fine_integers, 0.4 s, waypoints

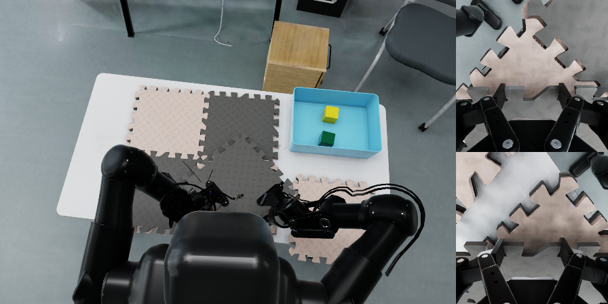R 263 -149 67, 18 18 -97, -72 70 0, 72. L 243 58 64, 12 -12 -99, 70 71 0, 73. Camera 31 -15 1219, 36 2 -93, 11 -99 2
26256,-14905,6658,-11328,26725,1437,7237,24252,5755,6351,11325,27583,-1019,7255

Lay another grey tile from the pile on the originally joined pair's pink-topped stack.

26283,-14893,6669,-11328,26724,1434,8486,24260,5677,6370,11337,27569,-1031,6038
